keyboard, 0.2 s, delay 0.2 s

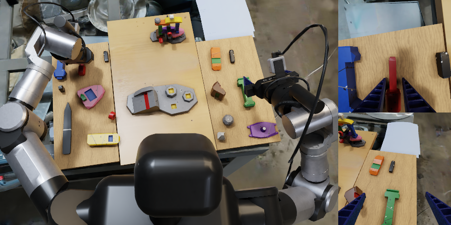R 307 906 454, -22 58 78, 95 -3 30, 103. L -315 1043 570, 0 94 34, 100 0 0, 30. Camera 1063, 1 94 33, 100 -1 0

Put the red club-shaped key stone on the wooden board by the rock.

L> r1 w1 x19
